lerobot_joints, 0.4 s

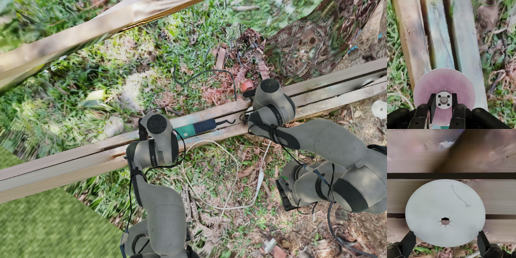R joints 11 -10 9 -155 9 130 13, 305 -219 124, -26 0 -97, 0 -100 0, 86. L joints 13 -25 -35 -154 -19 131 -87, 355 212 196, -1 1 -100, 98 -19 -2, 26. Camera 206 126 1507, 11 -3 -99, -28 -96 0
{"right_j1.pos": 11.1, "right_j2.pos": -9.8, "right_j3.pos": 9.2, "right_j4.pos": -155.0, "right_j5.pos": 8.8, "right_j6.pos": 130.5, "right_j7.pos": 12.7, "right_grip.pos": 96, "left_j1.pos": 12.6, "left_j2.pos": -24.8, "left_j3.pos": -35.1, "left_j4.pos": -154.3, "left_j5.pos": -18.6, "left_j6.pos": 131.0, "left_j7.pos": -86.8, "left_grip.pos": 29}

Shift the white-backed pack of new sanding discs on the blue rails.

{"right_j1.pos": 12.7, "right_j2.pos": -13.9, "right_j3.pos": 10.3, "right_j4.pos": -159.2, "right_j5.pos": 10.9, "right_j6.pos": 130.8, "right_j7.pos": 13.6, "right_grip.pos": 87, "left_j1.pos": 14.5, "left_j2.pos": -26.9, "left_j3.pos": -36.8, "left_j4.pos": -153.4, "left_j5.pos": -19.9, "left_j6.pos": 128.6, "left_j7.pos": -95.6, "left_grip.pos": 0}
